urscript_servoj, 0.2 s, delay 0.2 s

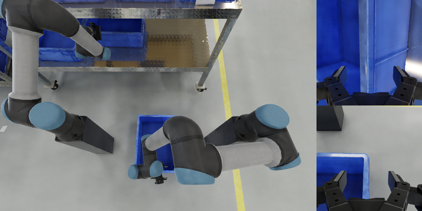R joints -82 -19 87 -119 -84 187, -222 -43 -493, -1 -65 -76, -100 1 0, 62. L joints -194 -36 105 -203 -81 81, 745 472 -236, 70 -2 -71, -71 2 -70, 68. Camera -225 9 685, 38 0 -92, 0 -100 0
servoj([-1.4288, -0.3309, 1.5267, -2.0706, -1.4685, 3.2571]) # right
rq_move(70) # right
servoj([-3.3845, -0.6297, 1.8345, -3.5465, -1.4167, 1.4139]) # left
rq_move(50) # left

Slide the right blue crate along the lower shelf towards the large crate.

rq_move(71) # right
servoj([-3.4090, -0.7163, 2.0092, -3.6337, -1.3989, 1.3960]) # left
rq_move(24) # left
